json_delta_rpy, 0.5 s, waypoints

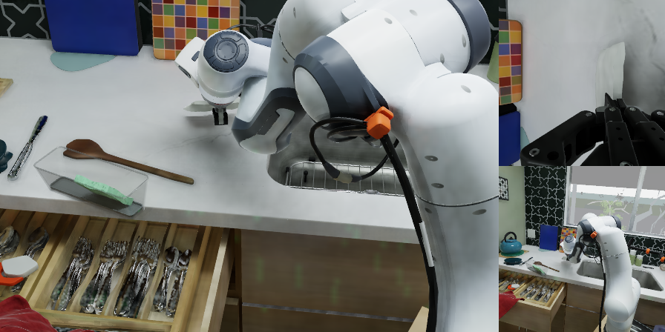R 659 -339 317, 46 -54 -70, -46 54 -71, 3. Camera -19 553 1002, 44 -66 -61, -83 -56 0

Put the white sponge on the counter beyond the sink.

{"arm": {"position": {"x": 13.4, "y": 7.1, "z": -22.7}, "rotation": {"roll": -1.6, "pitch": -0.8, "yaw": 2.2}, "grip": 0.00}}
